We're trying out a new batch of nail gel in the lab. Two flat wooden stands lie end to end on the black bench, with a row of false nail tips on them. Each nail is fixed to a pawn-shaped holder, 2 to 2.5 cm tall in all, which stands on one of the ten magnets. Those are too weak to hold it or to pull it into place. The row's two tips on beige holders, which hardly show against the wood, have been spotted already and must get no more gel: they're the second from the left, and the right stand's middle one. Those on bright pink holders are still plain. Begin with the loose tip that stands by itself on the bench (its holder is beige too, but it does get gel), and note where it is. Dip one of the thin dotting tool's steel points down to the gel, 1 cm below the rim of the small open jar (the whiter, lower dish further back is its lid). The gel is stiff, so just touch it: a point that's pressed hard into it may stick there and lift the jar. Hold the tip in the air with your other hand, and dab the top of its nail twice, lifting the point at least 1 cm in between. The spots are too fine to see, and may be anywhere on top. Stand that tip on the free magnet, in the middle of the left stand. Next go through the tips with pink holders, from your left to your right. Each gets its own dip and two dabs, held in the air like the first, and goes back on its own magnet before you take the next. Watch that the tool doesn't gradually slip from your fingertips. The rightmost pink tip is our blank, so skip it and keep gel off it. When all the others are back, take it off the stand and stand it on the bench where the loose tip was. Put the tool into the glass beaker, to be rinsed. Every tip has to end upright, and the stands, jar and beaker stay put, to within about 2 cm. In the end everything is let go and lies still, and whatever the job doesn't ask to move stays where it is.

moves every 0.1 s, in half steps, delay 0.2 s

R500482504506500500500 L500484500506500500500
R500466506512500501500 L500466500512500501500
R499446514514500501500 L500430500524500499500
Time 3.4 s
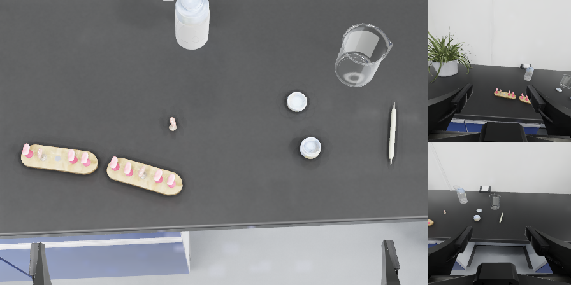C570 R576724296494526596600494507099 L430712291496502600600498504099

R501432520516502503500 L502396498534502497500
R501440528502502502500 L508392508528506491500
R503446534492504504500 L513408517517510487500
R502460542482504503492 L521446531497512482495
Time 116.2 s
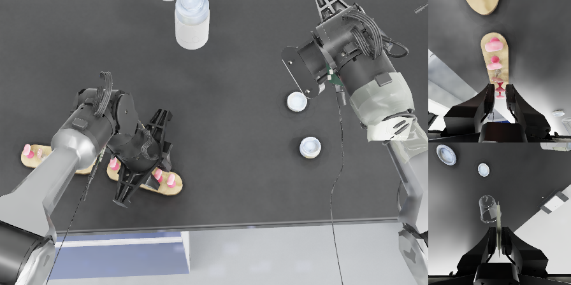C570 R552712372523583551440471575007 L480753330526596490541499591018

R546496536501488472495
R535500522503492478495
R530490511507496484495
R528482507507498486495
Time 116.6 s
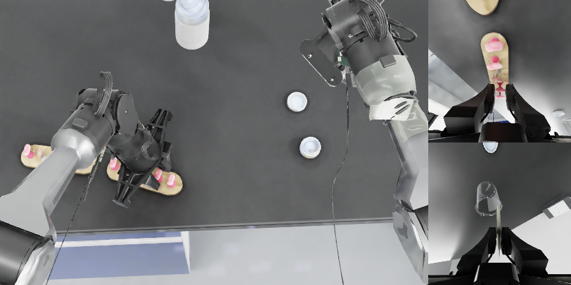C570 R558716380527581551429481568007 L480753330526596490541499591018

R528476505507500486495
R528472505507500486495
R528472505507500486495
R528472505507500488495
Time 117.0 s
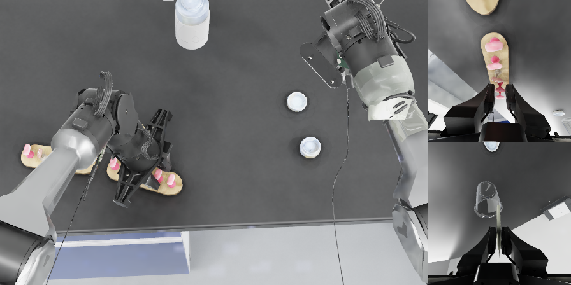C570 R558717380527581551428482567007 L480753330526596490541499591018

R524474503506500490495
R516478501504500492495
R508484500
R502492500
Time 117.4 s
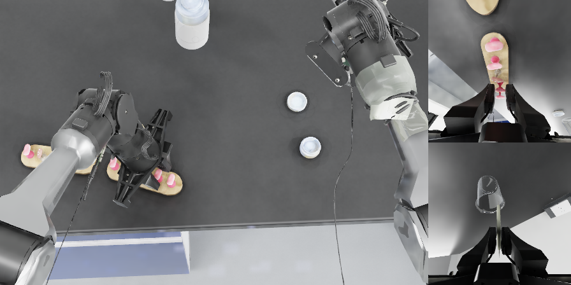C570 R561715381531579553427484567007 L480753330526596490541499591018

hold
hold
hold
L500500498498500500517
L500500498498500500517
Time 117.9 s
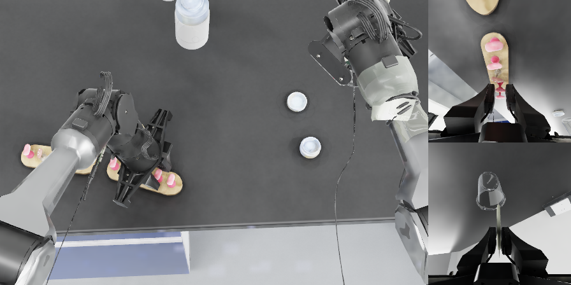C570 R561714381532578554427484566007 L480753330526596490541499591018

L500484500500500500512
L500462502
L504446500500500496500
L510432500500498494500
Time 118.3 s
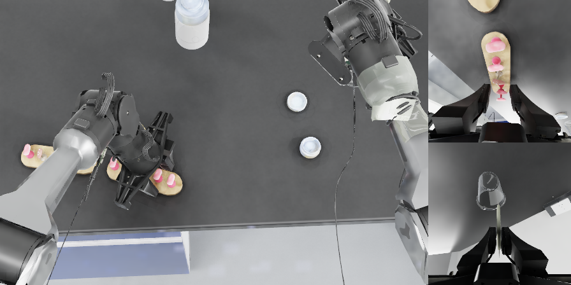C570 R561714381532578554427484567007 L480755329525596488541500591033

L522440497499496486500
L532454493495492478500
L532478493495492478500
L526494495495494482500
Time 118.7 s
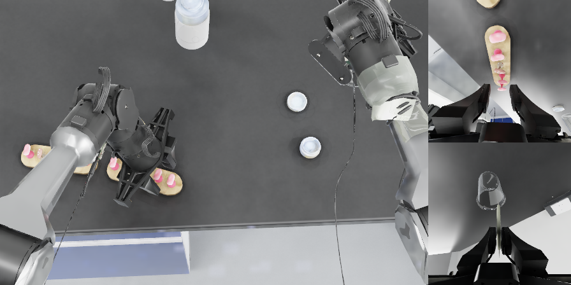C570 R561714381532578554427484567007 L482749328529595486540501592033

L512506499499494488500
L504514504500496494500
L500510506
L498502506
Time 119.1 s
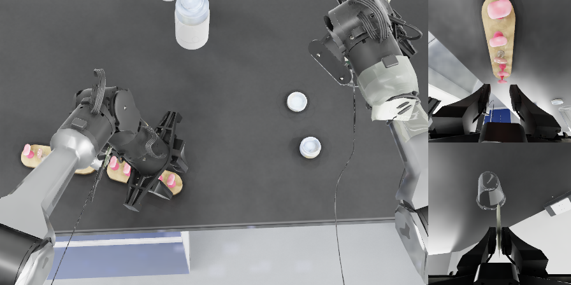C570 R561714381532578554427484567007 L486750327537592484538500592033

L498494506
L498490506
L498490506
L498490506
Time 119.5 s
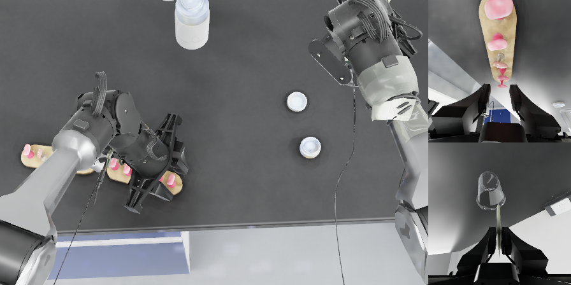C570 R561714381532578554427484567007 L486752327537592484538500592033

L500490504
L500492504
L500492502
L500494502
L502494500
